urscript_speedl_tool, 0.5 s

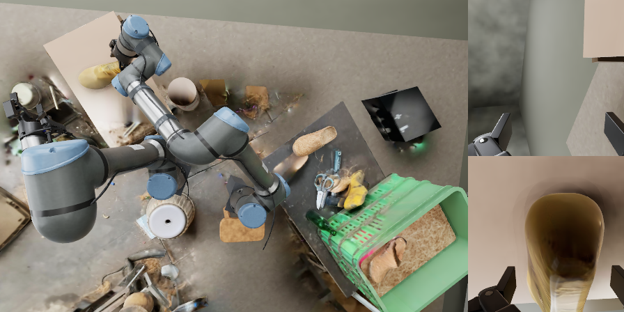R -396 1047 293, -54 81 -21, 35 -1 -94, 88. L -659 891 123, -32 34 88, 18 94 -30, 87. Camera 1090, 13 99 -11, 99 -13 0

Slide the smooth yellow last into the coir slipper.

speedl(in_tool([0.007, -0.001, 0.008, 0.00, 0.00, 0.00]), a=5) # right
rq_move(0) # right
speedl(in_tool([0.000, 0.000, 0.000, 0.00, 0.00, 0.00]), a=5) # left
rq_move(0) # left
